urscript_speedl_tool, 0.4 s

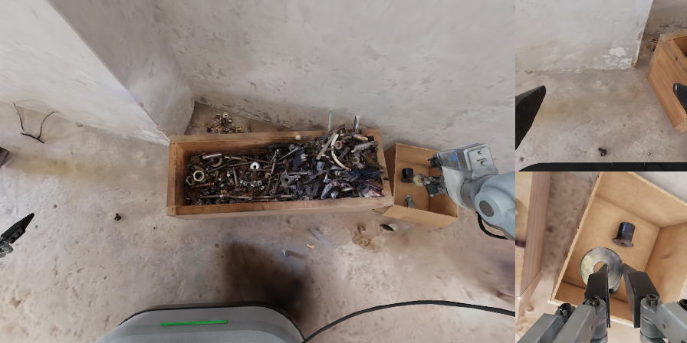R 465 636 158, 20 92 34, 94 -28 21, 14. L -485 471 59, 19 56 81, 97 0 -23, 101. Camera 868, 0 96 27, 100 0 0

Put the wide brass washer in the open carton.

speedl(in_tool([-0.076, 0.022, 0.194, 0.31, -0.02, -0.19]), a=5) # right
rq_move(237) # right
speedl(in_tool([0.000, 0.000, 0.000, 0.00, 0.00, 0.00]), a=5) # left
rq_move(0) # left
